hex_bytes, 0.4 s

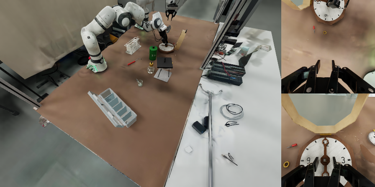R 305 784 1290, 45 87 -19, -37 -1 -93, 46. L 355 627 1569, 0 100 -1, -99 0 14, 38. Camera 857, -1 82 57, 100 2 0

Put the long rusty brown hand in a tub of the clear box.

7D47FB8498008008007B380080080080080080091A
